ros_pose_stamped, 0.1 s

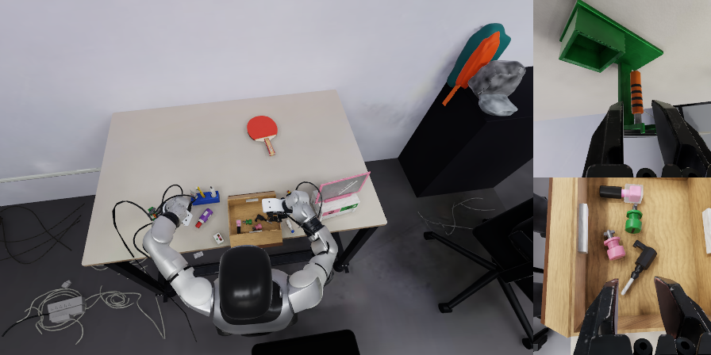R 316 -67 70, 5 59 -81, 99 6 11, 30. L 344 346 74, 20 62 -76, -95 31 1, 23. Camera -134 -40 1051, 54 -2 -84, -5 -100 -1
right_pose: {position: {x: 0.3157, y: -0.0669, z: 0.0699}, orientation: {x: -0.639, y: -0.704, z: -0.247, w: 0.187}}
right_gripper: {position: 0.0301}
left_pose: {position: {x: 0.3444, y: 0.3460, z: 0.0741}, orientation: {x: -0.548, y: 0.761, z: 0.205, w: 0.279}}
left_gripper: {position: 0.0231}

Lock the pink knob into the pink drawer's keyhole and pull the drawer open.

right_pose: {position: {x: 0.3130, y: -0.0641, z: 0.0651}, orientation: {x: -0.610, y: -0.730, z: -0.224, w: 0.211}}
right_gripper: {position: 0.0303}
left_pose: {position: {x: 0.3444, y: 0.3460, z: 0.0741}, orientation: {x: -0.548, y: 0.761, z: 0.204, w: 0.280}}
left_gripper: {position: 0.0242}
